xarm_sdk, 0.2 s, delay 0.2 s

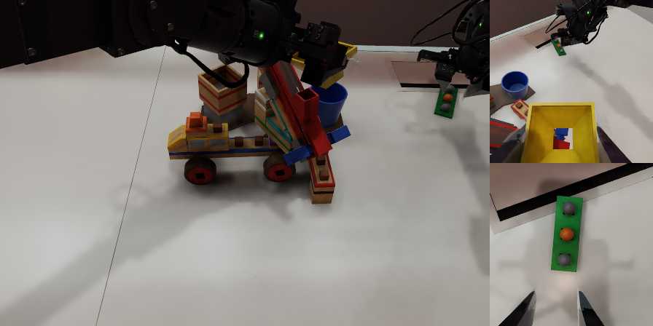R 534 -354 74, 37 -13 -92, -35 -94 -1, 35. L 341 -54 264, 44 -74 -50, -76 -61 23, 56. Camera -74 40 533, 68 -2 -74, 0 -100 2
right.set_servo_cartesian([534.4, -353.9, 73.9, -179.6, -23.3, -20.7])
right.set_gripper_position(336)
left.set_servo_cartesian([341.3, -53.8, 263.6, 155.2, -56.4, -30.3])
left.set_gripper_position(537)

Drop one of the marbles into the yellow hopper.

right.set_servo_cartesian([532.6, -355.5, 73.0, -180.6, -22.8, -20.6])
right.set_gripper_position(331)
left.set_servo_cartesian([351.0, -49.1, 250.8, 176.3, -52.9, -54.6])
left.set_gripper_position(146)
